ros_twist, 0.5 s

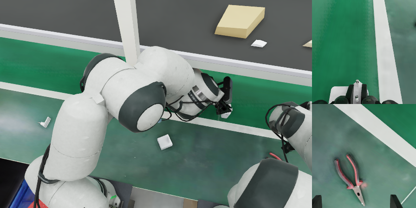R 330 -481 174, 0 -19 -98, 59 -79 16, 89. L 497 -246 75, 0 -72 -70, -100 0 0, 14. Camera 5 15 950, 46 9 -89, 20 -98 0

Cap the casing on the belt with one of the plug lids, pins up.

right_twist: {linear: {x: 0.000, y: 0.000, z: 0.000}, angular: {x: 0.00, y: 0.00, z: 0.00}}
right_gripper: {position: 0.089}
left_twist: {linear: {x: 0.000, y: 0.000, z: 0.001}, angular: {x: 0.00, y: 0.00, z: 0.00}}
left_gripper: {position: 0.000}
